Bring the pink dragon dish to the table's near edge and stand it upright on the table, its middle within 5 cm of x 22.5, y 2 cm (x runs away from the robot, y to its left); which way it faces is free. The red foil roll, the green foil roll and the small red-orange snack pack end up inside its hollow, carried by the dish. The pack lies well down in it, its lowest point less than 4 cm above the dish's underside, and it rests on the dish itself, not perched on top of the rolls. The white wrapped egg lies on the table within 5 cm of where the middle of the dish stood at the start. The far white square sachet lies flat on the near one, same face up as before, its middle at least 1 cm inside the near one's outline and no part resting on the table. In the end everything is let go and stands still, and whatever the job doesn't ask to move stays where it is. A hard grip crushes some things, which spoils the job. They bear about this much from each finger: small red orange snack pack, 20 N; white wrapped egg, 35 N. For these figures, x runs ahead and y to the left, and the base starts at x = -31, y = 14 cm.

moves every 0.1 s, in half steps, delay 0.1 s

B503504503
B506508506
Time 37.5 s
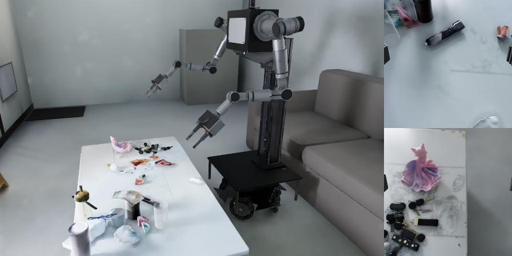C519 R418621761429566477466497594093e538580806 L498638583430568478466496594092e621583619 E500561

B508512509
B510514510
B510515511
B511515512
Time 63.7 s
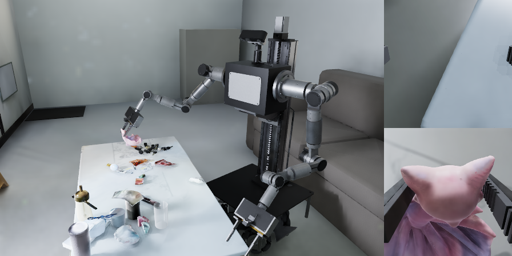C519 R386677710446583485446480582047e493636735 L544706480442568456436496577092e648651555 E500561

R626506482501516498490
R626506482501516498490
R626506482501516498490
R625506484500516500490
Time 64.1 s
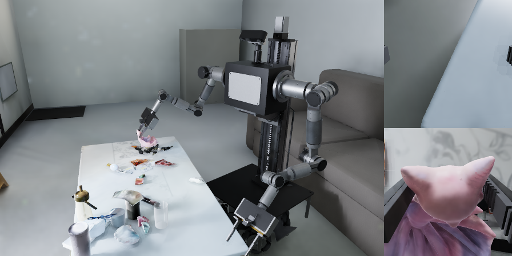C519 R409677707445583491455479587047e511642737 L544706480442568456436496577092e648651555 E500561

R625504484500516500490
R625506484501516498490
R622506482501516498490
R590530487498512499490
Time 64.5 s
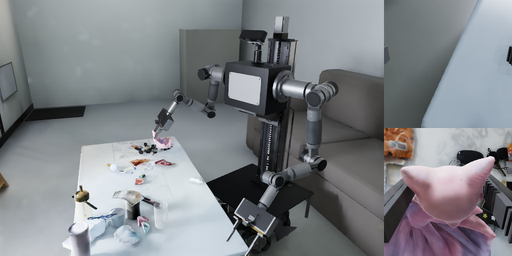C519 R439677703444583500468479592047e536644735 L544706480442568456436496577092e648651555 E500561

R559554493498508499490
R530562498
R507560501
R502544501
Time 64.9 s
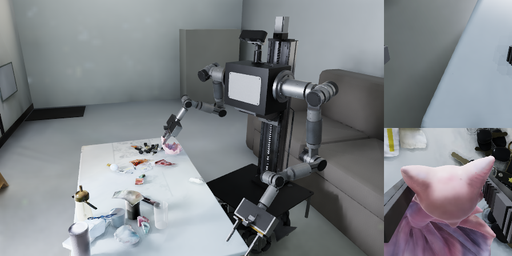C519 R450688701445583502473480594047e552641733 L544706480442568456436496577092e648651555 E500561

R500528500
R500514500
hold
hold
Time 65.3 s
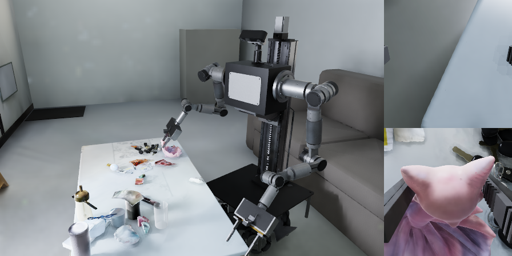C519 R450693702445583502473480594047e553641733 L544706480442568456436496577092e648651555 E500561

hold
R501502498500500500521
R500502500500500500521
R500500500500500500517
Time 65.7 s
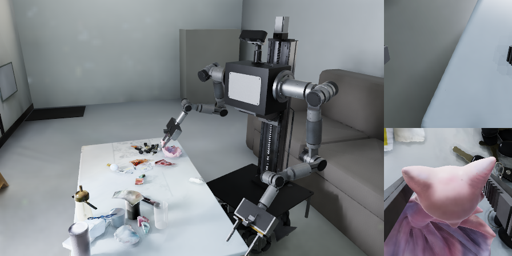C519 R450693702445583502473479594051e553641733 L544706480442568456436496577092e648651555 E500561

hold
hold
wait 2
R508488499
R516476500
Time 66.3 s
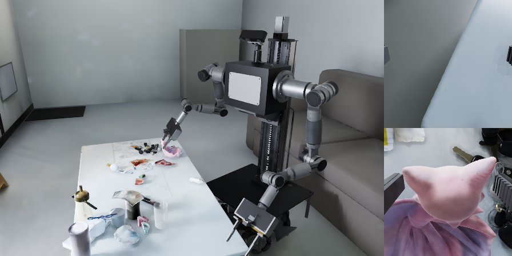C519 R450693702445583502473479594067e553641733 L544706480442568456436496577092e648651555 E500561

R531448499
R546422500
R496452525495520493514
R442490548489540489514
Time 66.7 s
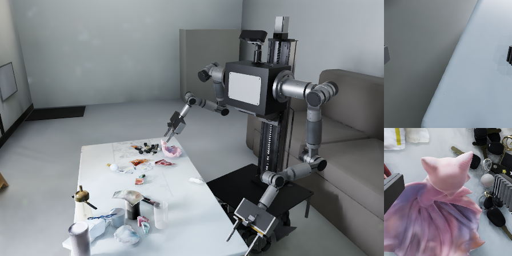C519 R456681701444583502473479594067e556640734 L544706480442568456436496577092e648651555 E500561

R411512555486548486506
R397526556486550486500
R391530557486552486500
R393530558486552486500
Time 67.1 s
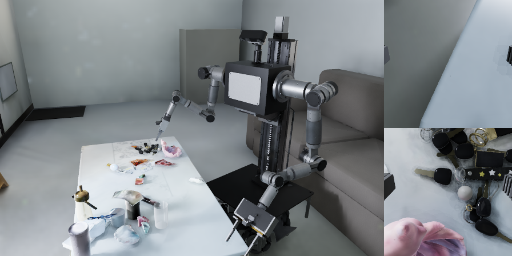C519 R438684715459590512510491599082e528648722 L544706480442568456436496577092e647651555 E500561

R395532560486550486500
R393530558486550486500
R393530558486550486500
R393528558486550486500
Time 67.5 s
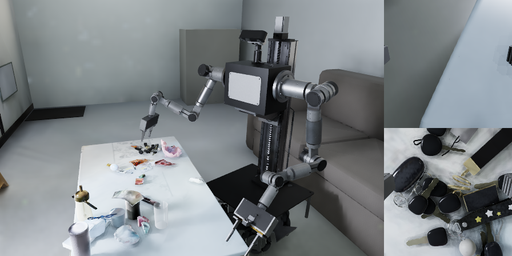C519 R415692727475596515547499589082e499643715 L544706480442568456436496577092e647651555 E500561

R402530553487546487500
R412530547489540489500
R442526531494520495500
R471524518
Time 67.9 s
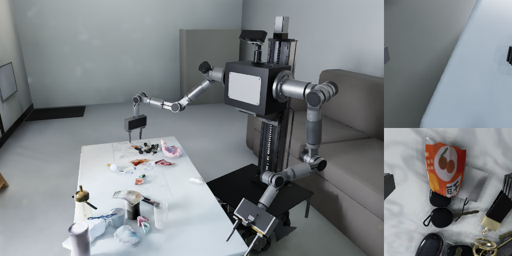C519 R396699738488599512572500570082e474628715 L544706480442568456436496577092e647651555 E500561

R488514509
R499504502
hold
hold
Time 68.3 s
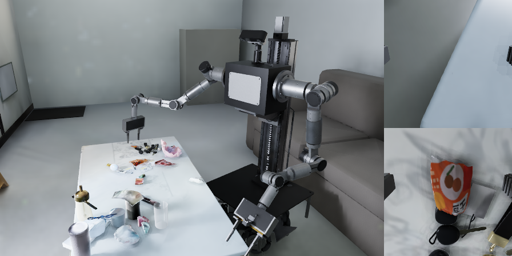C519 R393701739488599512572500569082e471625717 L544706480442568456436496577092e648651555 E500561

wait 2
R505508497500506500478
R509516492500510500478
R512524491500510500488
R512528491500512500500
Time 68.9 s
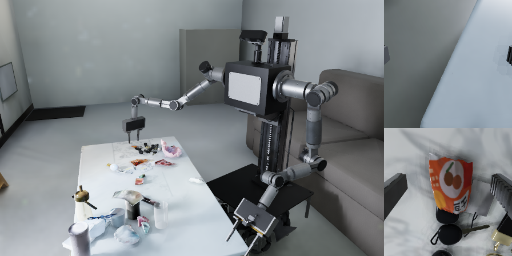C519 R394703738488599512575501566062e472626716 L544706480442568456436496577092e648651555 E500561

R508532493500506500500
R502536497
R501528498
R501520498
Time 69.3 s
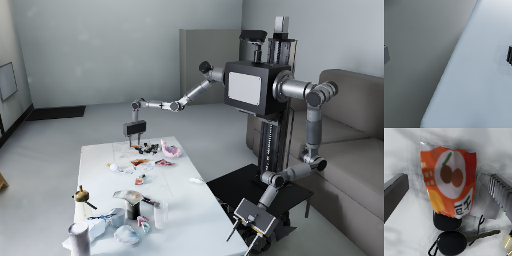C519 R396709737489599513578501563061e473628716 L544706480442568456436496577092e648651555 E500561

R500510500
hold
hold
hold
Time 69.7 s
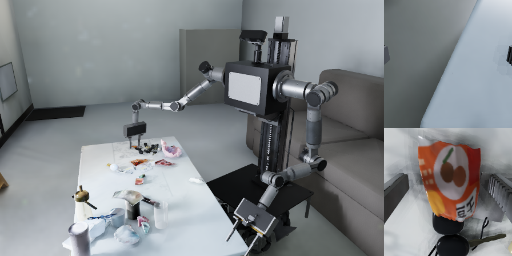C519 R396711736489599512578501563060e473628716 L544706480442568456436496577092e648651555 E500561

R503504500
R502506497
R501504498500500500495
R500502500500500500495
R500502500500500500489
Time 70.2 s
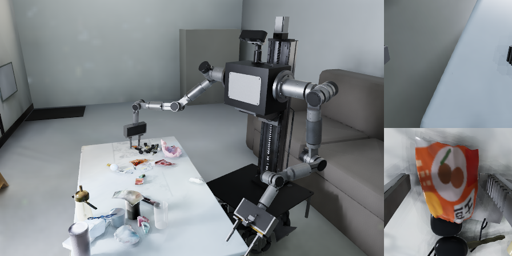C519 R396711737489599513578501563057e474628716 L544706480442568456436496577092e648651555 E500561

R500500500500500500489
R500500500500500500489
R500502500500500500489
R500502500500500500489
